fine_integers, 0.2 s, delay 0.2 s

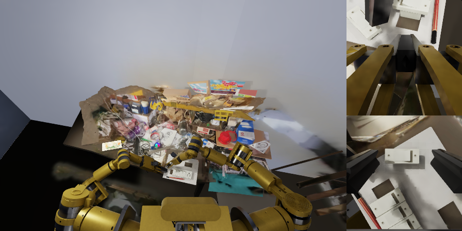R 438 55 55, 31 32 -90, 73 -68 1, 71. L 377 96 21, 2 -67 -74, -100 -3 0, 0. Camera -103 50 1198, 66 -1 -75, 0 -100 1
43780,5497,5482,-26603,-11540,-6229,7057,37721,9555,2142,18236,-17677,7086,0

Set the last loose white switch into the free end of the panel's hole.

43779,5684,5368,-26612,-11533,-6268,7052,37713,9542,2148,18235,-17682,7084,0
